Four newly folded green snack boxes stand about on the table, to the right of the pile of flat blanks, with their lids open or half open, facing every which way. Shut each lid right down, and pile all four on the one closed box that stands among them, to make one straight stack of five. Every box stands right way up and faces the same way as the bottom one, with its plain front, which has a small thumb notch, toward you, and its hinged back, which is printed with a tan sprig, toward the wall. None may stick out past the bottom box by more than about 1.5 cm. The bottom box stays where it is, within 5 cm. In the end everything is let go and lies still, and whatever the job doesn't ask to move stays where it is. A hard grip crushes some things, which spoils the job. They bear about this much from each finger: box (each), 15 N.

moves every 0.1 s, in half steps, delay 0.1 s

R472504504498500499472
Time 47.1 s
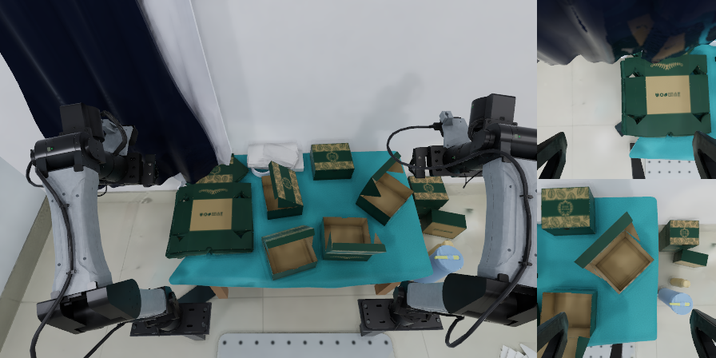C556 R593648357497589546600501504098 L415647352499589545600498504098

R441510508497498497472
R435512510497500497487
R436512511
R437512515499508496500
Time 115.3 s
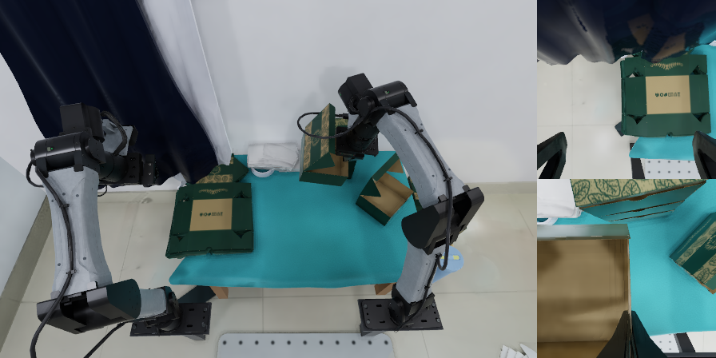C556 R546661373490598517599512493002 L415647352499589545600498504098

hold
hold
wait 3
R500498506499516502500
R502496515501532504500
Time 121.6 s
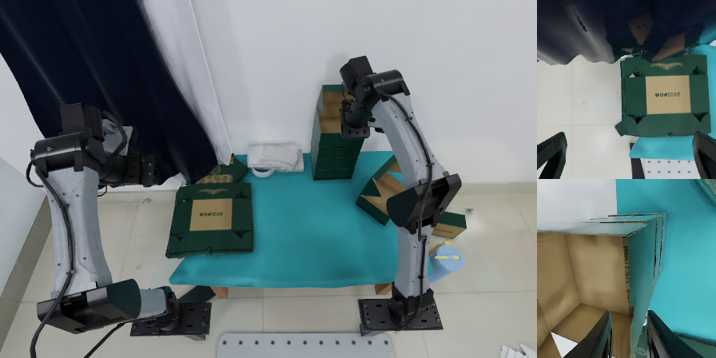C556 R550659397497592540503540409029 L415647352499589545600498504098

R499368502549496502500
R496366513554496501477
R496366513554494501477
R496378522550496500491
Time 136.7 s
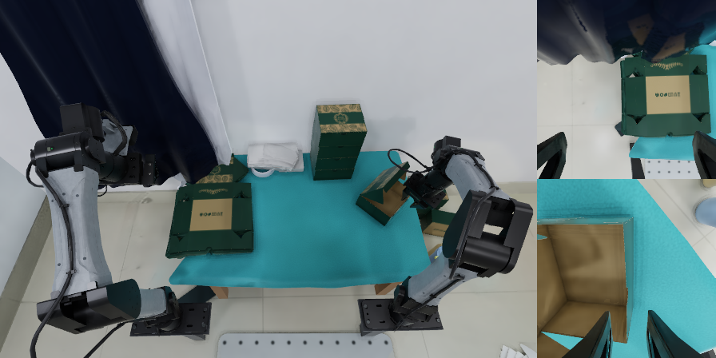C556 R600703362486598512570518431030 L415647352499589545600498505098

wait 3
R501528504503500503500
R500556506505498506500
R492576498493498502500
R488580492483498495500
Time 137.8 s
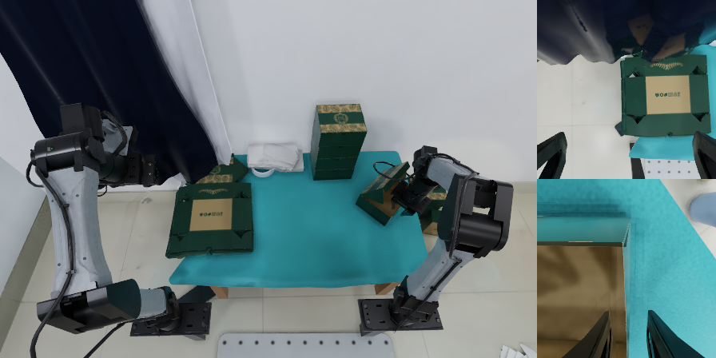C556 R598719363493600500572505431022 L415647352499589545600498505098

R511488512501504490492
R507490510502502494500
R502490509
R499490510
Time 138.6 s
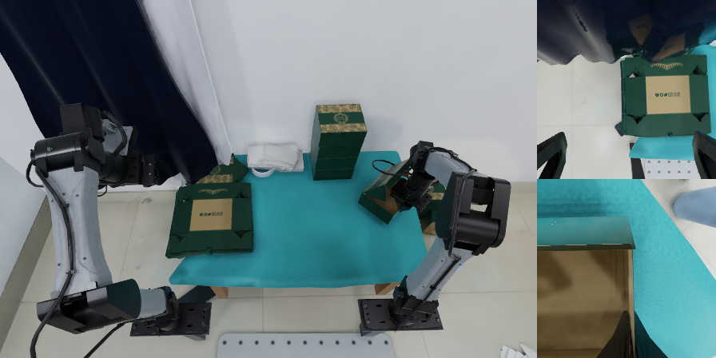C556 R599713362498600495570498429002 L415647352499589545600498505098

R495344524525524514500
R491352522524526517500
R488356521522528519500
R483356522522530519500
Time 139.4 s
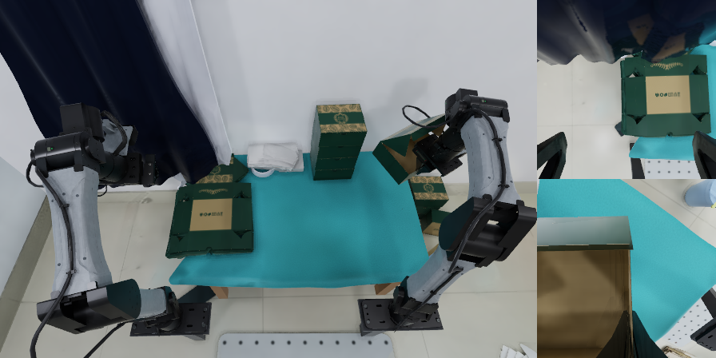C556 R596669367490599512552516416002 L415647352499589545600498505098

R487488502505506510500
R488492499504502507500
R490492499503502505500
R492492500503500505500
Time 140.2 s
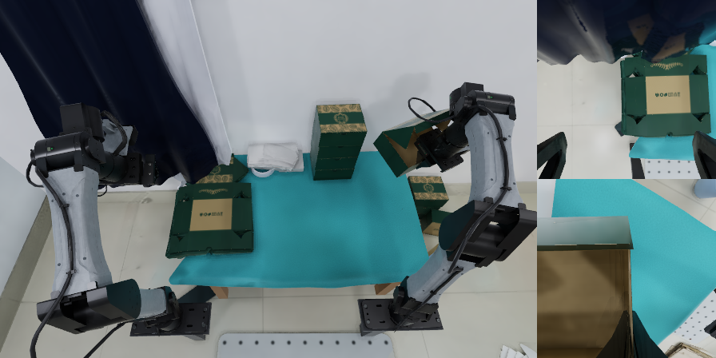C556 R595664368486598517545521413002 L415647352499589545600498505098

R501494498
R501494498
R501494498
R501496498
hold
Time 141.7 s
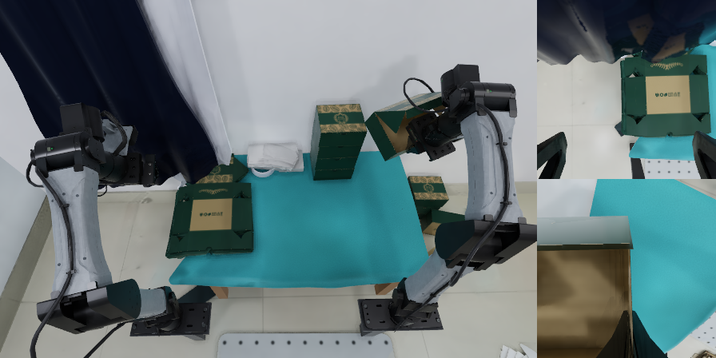C556 R582649372486594532539535415002 L415647352499589545600498505098

R446520557493534502500
R439510553498534501500
R461508541498530499500
R461508541501528498500
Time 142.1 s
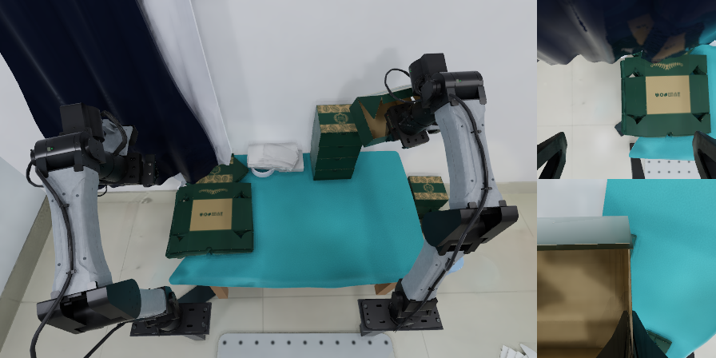C556 R571648380487593535528537411002 L415647352499589545600498505098

R455508541502528499500
R439506547504528499500
R457510540502524499500
R459514542505526497500
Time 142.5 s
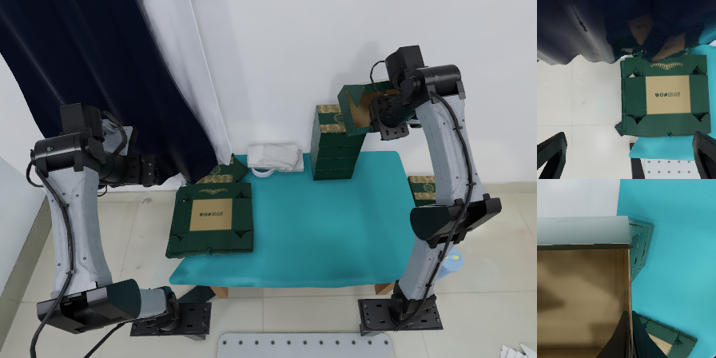C556 R560645385488591541519542411002 L415647352499589545600498505098

R456514543507528498500
R452514542507526498500
R462524543506524500500
R473532542506524500500
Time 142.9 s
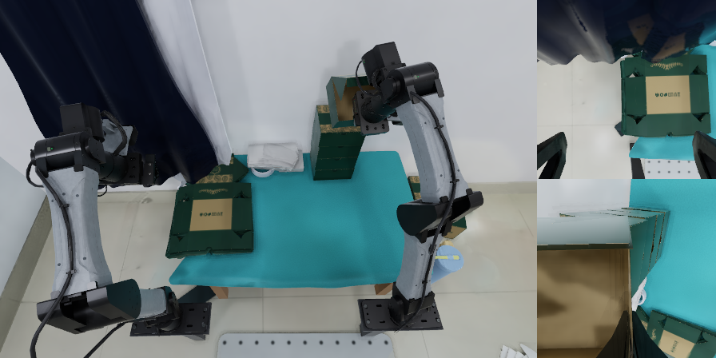C556 R552644388490588546512547413002 L415647352499589545600498505098

R487548536499518498500
R498560522489514495500
R507556519488510492500
R507554519488508492500
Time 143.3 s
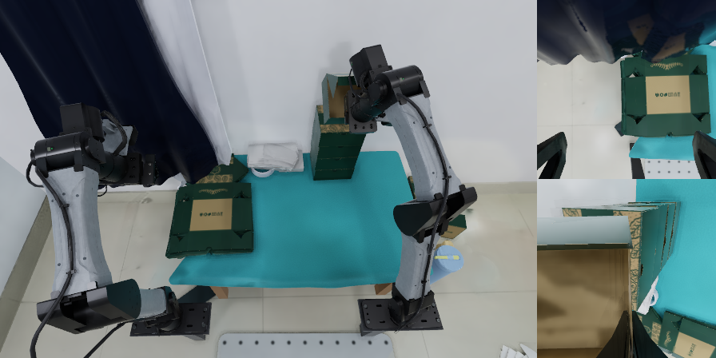C556 R547646393491587549505550413002 L415647352499589545600498505098

R506556521488506492500
R506560523486506492500
R506562523486506492500
R506560523488506492500
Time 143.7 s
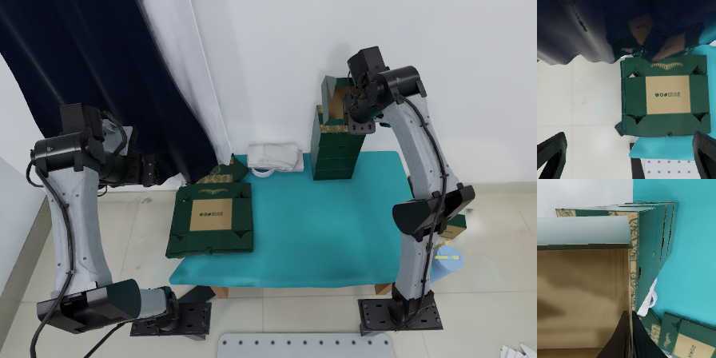C556 R547648393492587548505548413002 L415647352499589545600498505098

R506554521490504493500
R508548517490504493500
R506544514490504493500
R506542514492504493500
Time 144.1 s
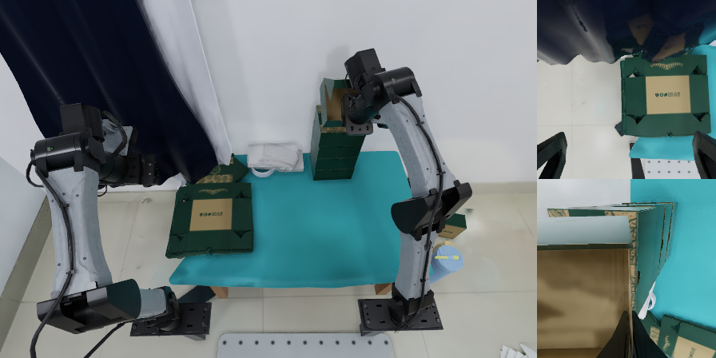C556 R547651394492588546505547412002 L415647352499589545600498505098

R506540514492504493500
R507540512492504493500
R508538515492504493500
R507534512493504494500
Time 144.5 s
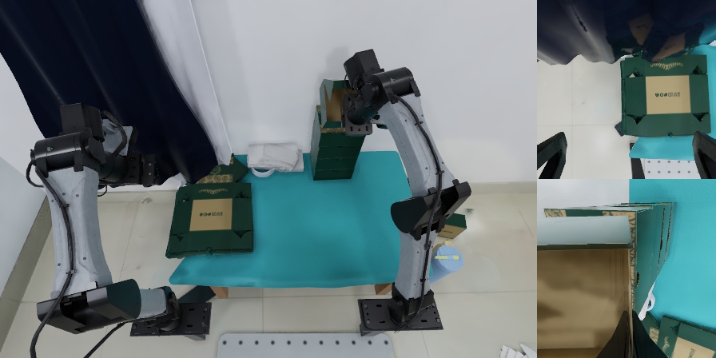C556 R547652395493589545505545411002 L415647352499589545600498505098

R505524510495504496500
R505508504
R504500501
R504496501
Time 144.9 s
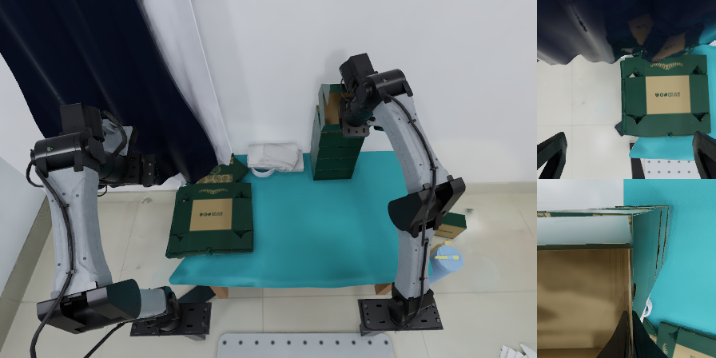C556 R547656396495590542505543410002 L415647352499589545600498505098

hold
hold
hold
hold
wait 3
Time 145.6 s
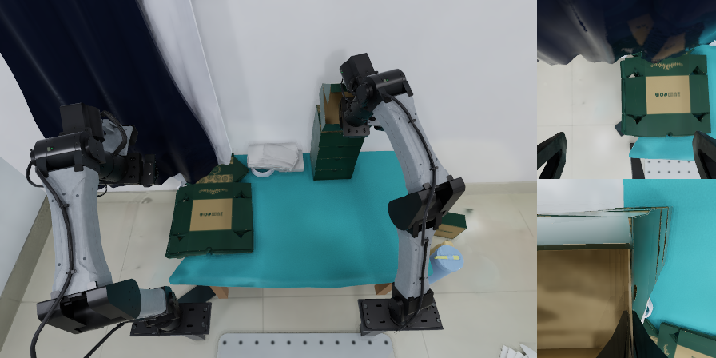C556 R547656396495590542505543410002 L415647352499589545600498505098

hold
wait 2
R502506499498498499500
R506510500496498499500
R505508504498498499508
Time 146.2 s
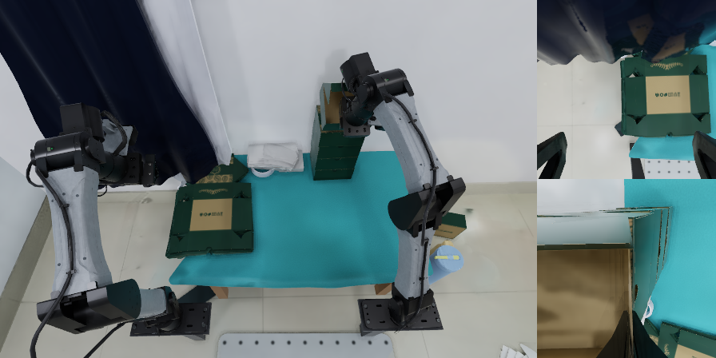C556 R547656396495590543504543410002 L415647352499589545600498505098

R502506509502496501508
R496502513504496501512
R496502513504496499508
R496502513504496499511
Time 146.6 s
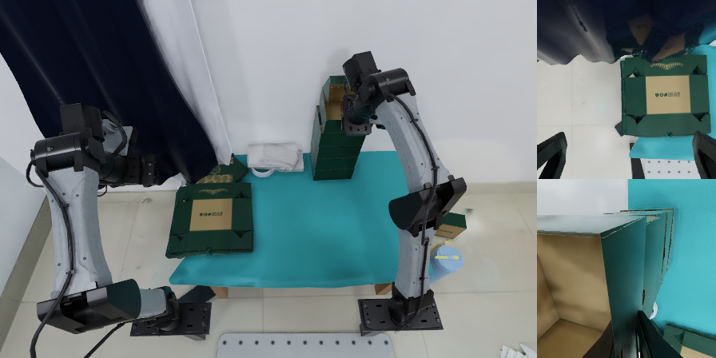C556 R549655398495590544503544410015 L415647352499589545600498505098

R495500517506496500507
R496502513504496499500
R498504508502496499500
R502490501504496499517
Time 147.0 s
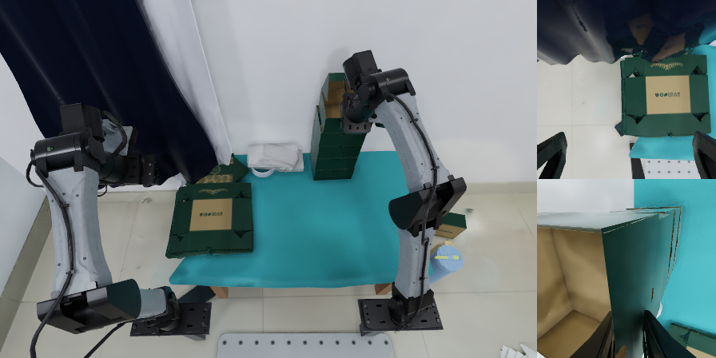C556 R548655399495588547502547412024 L415647352499589545600498505098

R504474495508496500517
R506442481516496496508
R505410470524498495500
R507382456532498497500
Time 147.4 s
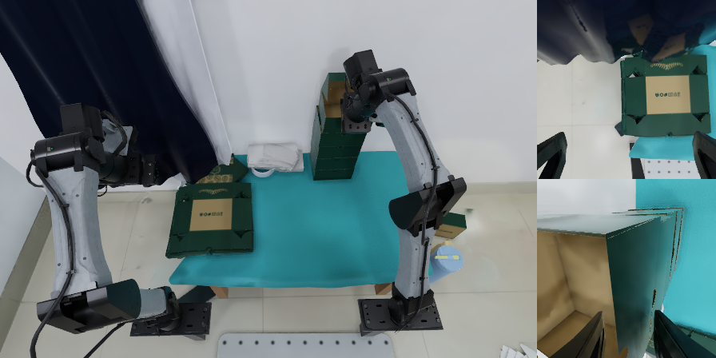C556 R549654400495588548502548412040 L415647352499589545600498505098

R507366446535498500500
R502360457544496500500
R500366477548496501500
R501372496552498501465
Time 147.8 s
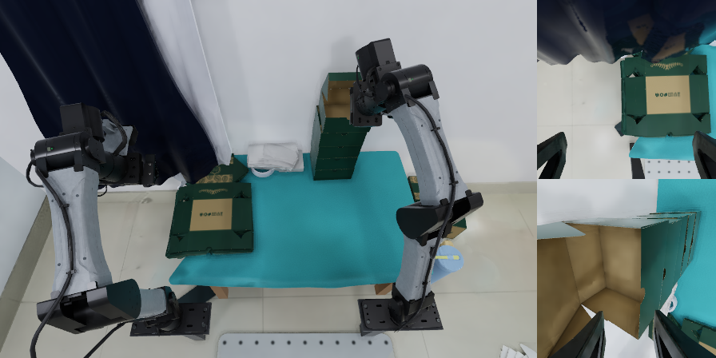C556 R550636395496577563501563423040 L415647352499589545600498505098

R501376504552498499465
R500384513551496496487
R501396517545496494500
R498430537538496492500
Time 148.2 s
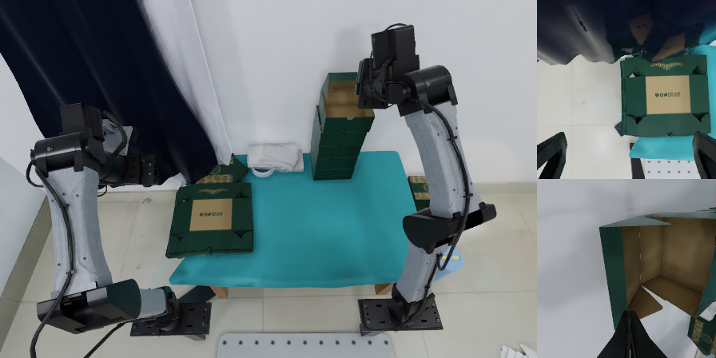C556 R551619400495558581498581442002 L415647352499589545600498505098

R493454554534496491500
R493482546522496490500
R492520550510496488500
R493532558505498489500
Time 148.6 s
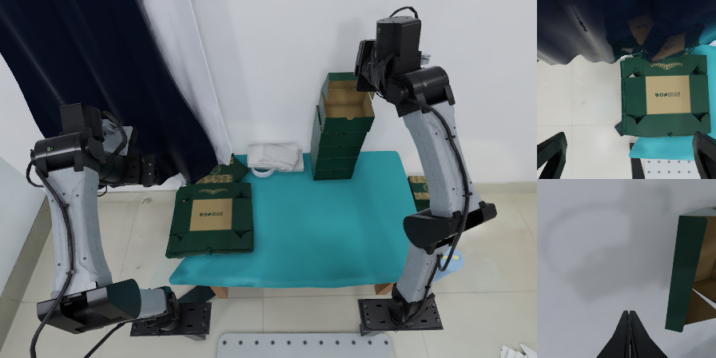C556 R549607409494537593498593463002 L415647352499589545600498505098

R494542563503498490500
R492544556498498491500
R492542541496496491500
R492532529498496493500
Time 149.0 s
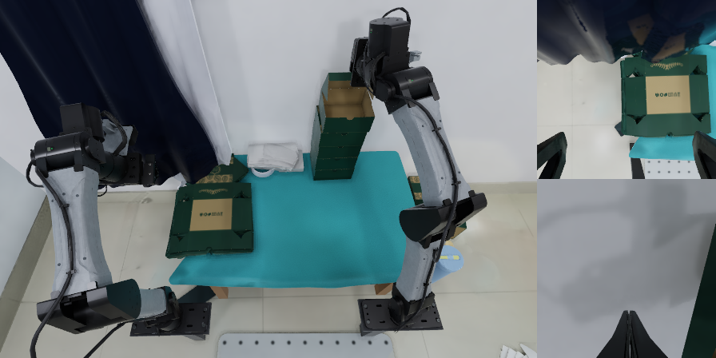C556 R549612418495534594499594466002 L415647352499589545600498505098

R494518521501494496500
R493520517499494496500
R493528517495494494500
R488532519495494494500
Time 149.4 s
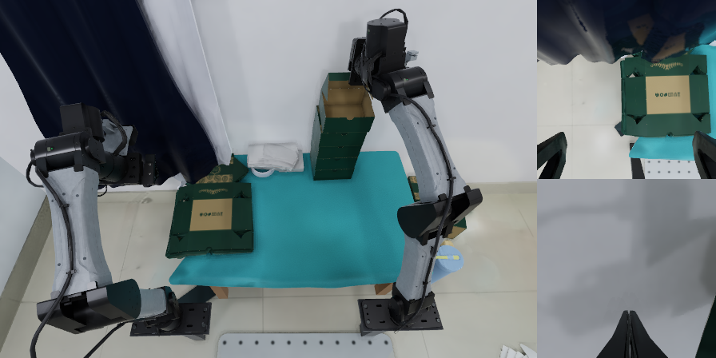C556 R549613421496533594499594467002 L415647352499589545600498505098

R488532519495494494500
R489526518497492495500
R490520514497492495500
R489518509497492495500
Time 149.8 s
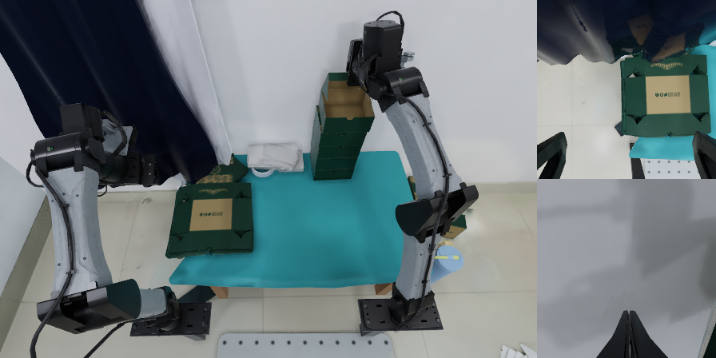C556 R549615424497534594499594466002 L415647352499589545600498505098

R488518507497494495500
R489514503497494497500
R489512503497494497500
R489512503499492498500
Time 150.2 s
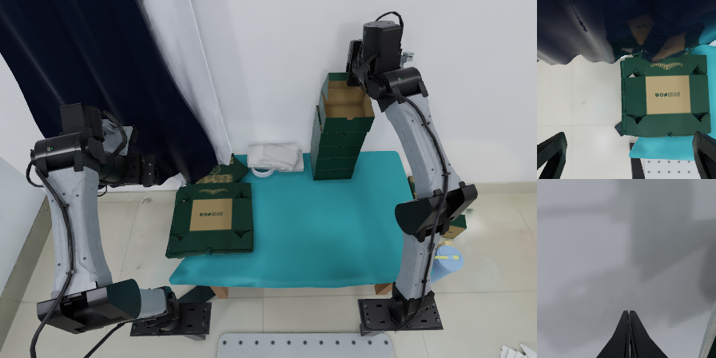C556 R549616424497534594500594466002 L415647352499589545600498505098

R489510501499494498500
R492508500499494498500
R497500497
R497498497
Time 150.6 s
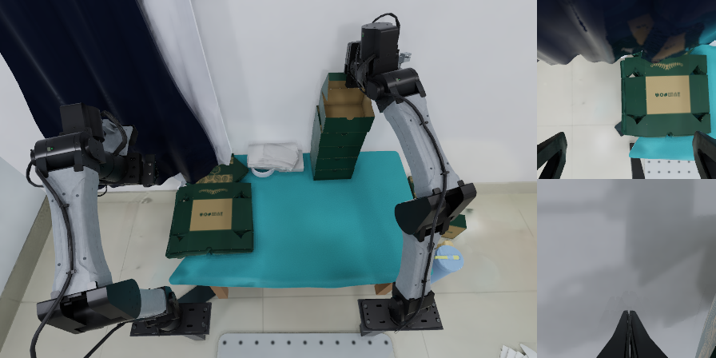C556 R548618425495535593502594465002 L415647352499589545600498505098

hold
R501496498
R501496496
R501496496
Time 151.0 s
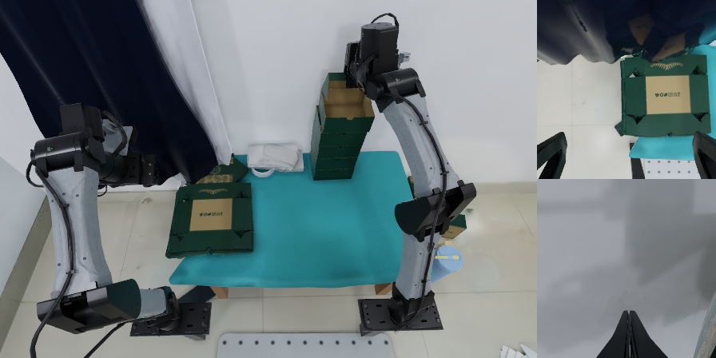C556 R547618425494536593502593465002 L415647352499589545600498505098

R501494496
R501490496
R501490496
R505502476490504499500
R510516457479506500500
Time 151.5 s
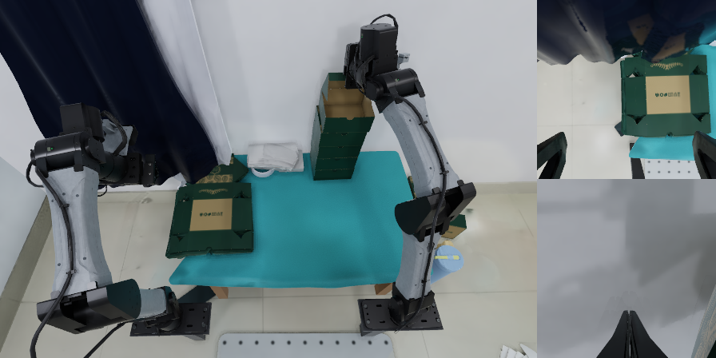C556 R548620424494538592503593462002 L415647352499589545600498505098

R512516445475508501500
R510512445476508503500
R505514441476508505500
R500528442474506505500
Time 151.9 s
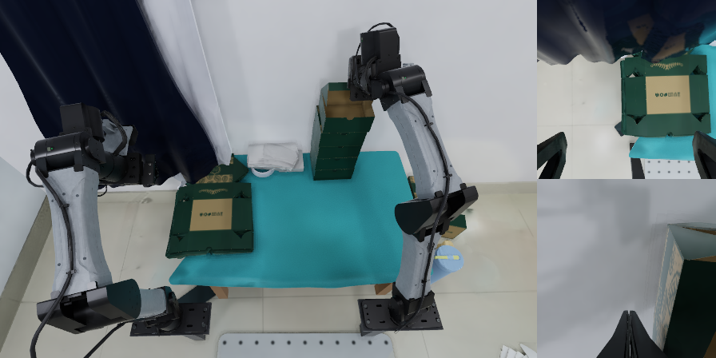C556 R550627415497556583505583445002 L415647352499589545600498505098

R495524459480506505500
R495532461479504506500
R493542460473504507500
R492546462474502505500
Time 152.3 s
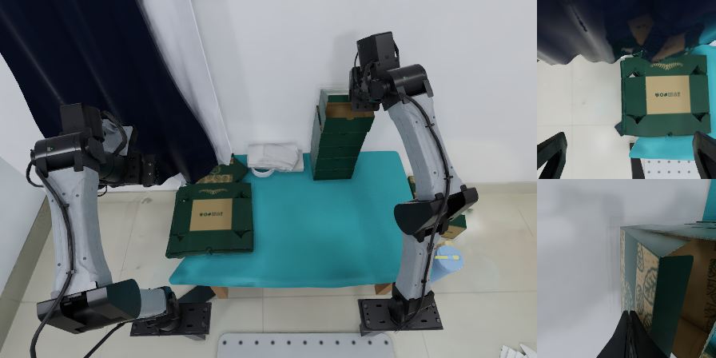C556 R551634407499568573505573432002 L415647352499589545600498505098

R488550476477502506500
R487562488478502504500
R490568491478502504500
R492558493482502503500
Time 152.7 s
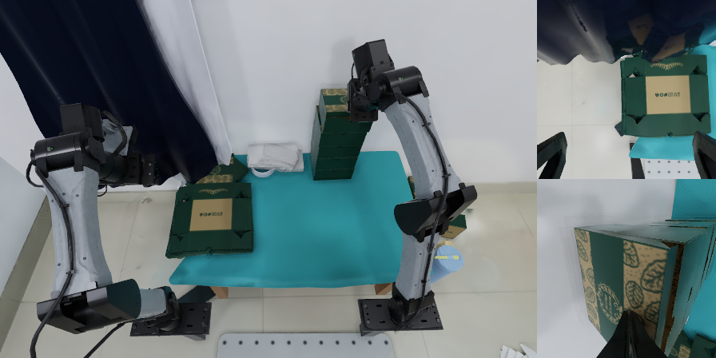C556 R551643404499578563505563422002 L415647352499589545600498505098

R495534496491502504500
R495526496491502504500
R494496492497502503500
R496464486504502501500
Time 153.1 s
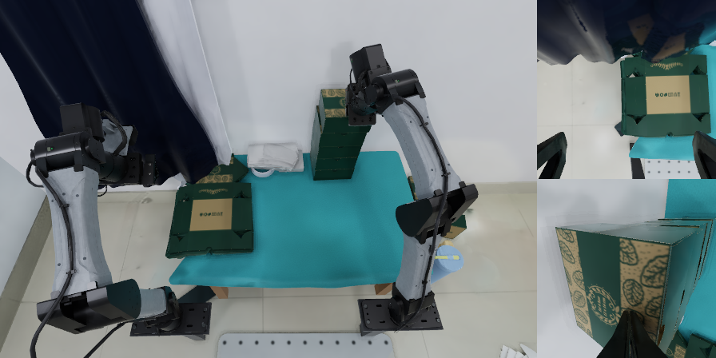C556 R551645403499579562504562421002 L415647352499589545600498505098

R497442468508504502500
R494432457513504504500
R496446436508504500500
R503446424508506500500
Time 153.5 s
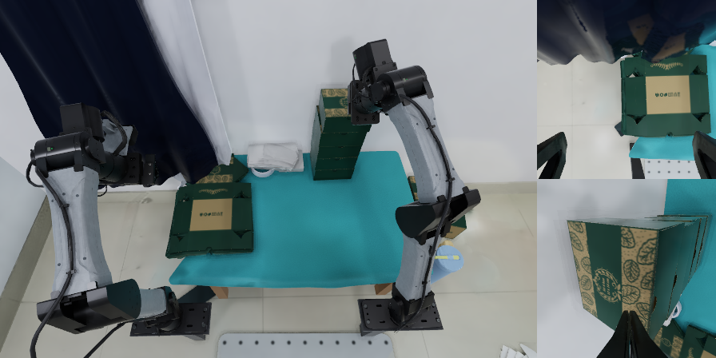C556 R550640399497578562504562422002 L415647352499589545600498505098

R510452424506506500500
R508474450502508499500
R507490460499508498540
R504502466497508497540
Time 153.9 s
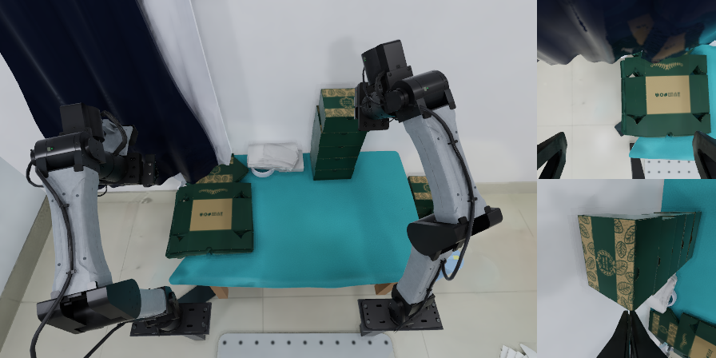C556 R550631387496575566504566425013 L415647352499589545600498505098

R504500464499506498540
R506490464502506499527
R507488469502506499515
R505490476502506499500
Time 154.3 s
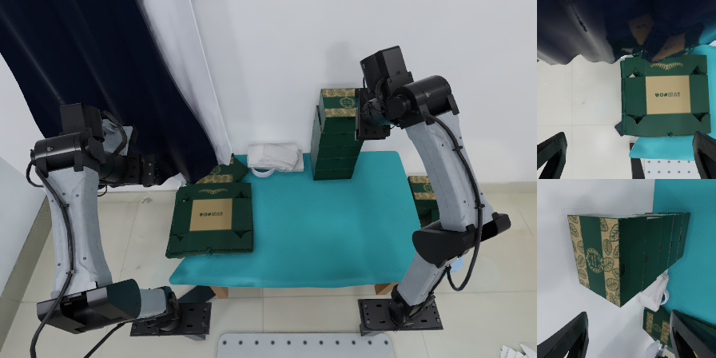C556 R550631382496576565504565424067 L415647352499589545600498505098

R504496478501506498500
R504500478499506498500
R507498477499506498500
R506496481501506498500
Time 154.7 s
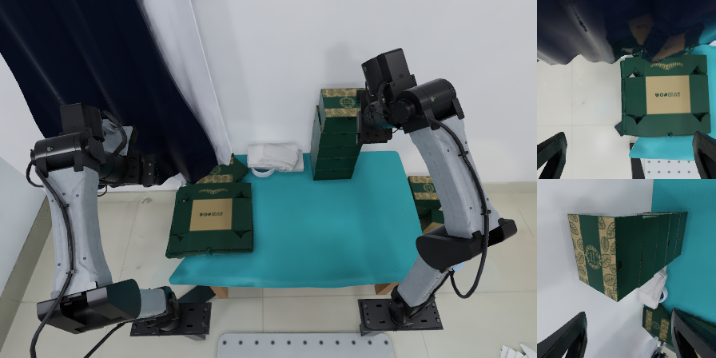C556 R550630379496576565504565424068 L415647352499589545600498505098

R506498487501506498500
R505500491501506498500
R506502495501506498500
R504500495501506498500
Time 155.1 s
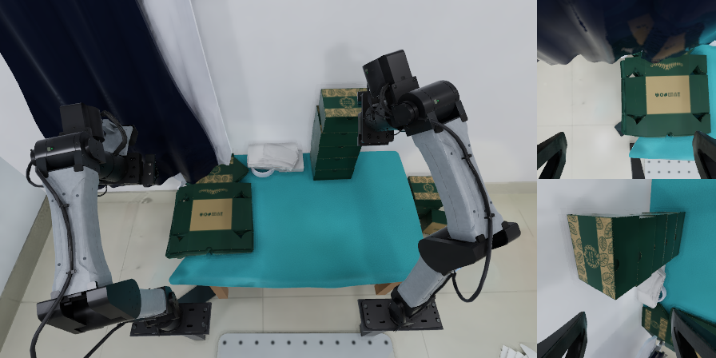C556 R550630377496576565504565424068 L415647352499589545600498505098

R504498495501506498500
R503498497
R504496499
R502496499
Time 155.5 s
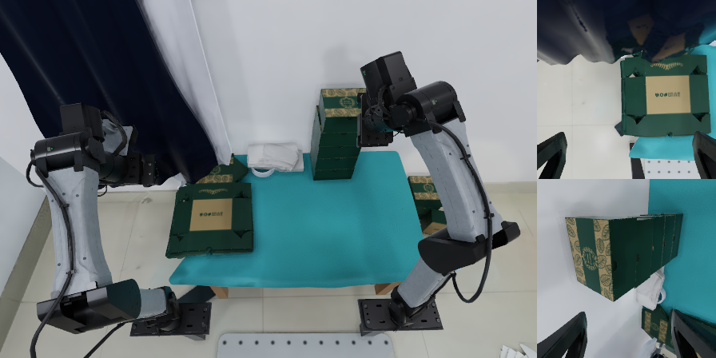C556 R550630377498576565503565424068 L415647352499589545600498505098

hold
R500496500
R500496500
R500496500
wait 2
